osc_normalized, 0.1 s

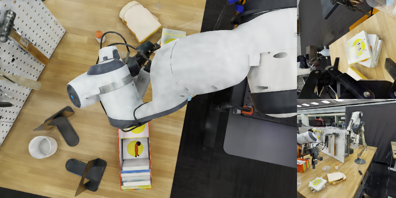R 495 29 127, -52 -61 -59, 17 61 -78, 87. Camera 455 297 1063, 3 -13 -99, -98 -21 0

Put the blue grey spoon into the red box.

[-0.035, 0.030, 0.020, 0.044, -0.059, -0.084, -0.99]
